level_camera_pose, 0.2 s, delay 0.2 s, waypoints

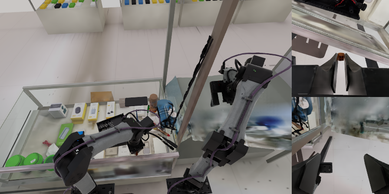R 337 559 419, -5 88 46, 100 1 9, 87. L -68 803 287, -13 98 15, 90 5 43, 13. Camera 861, -1 77 63, 100 2 0
R584640355495588546600501509087 L483701322487598515590505543013

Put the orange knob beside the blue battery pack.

L474695323491598519591500542006
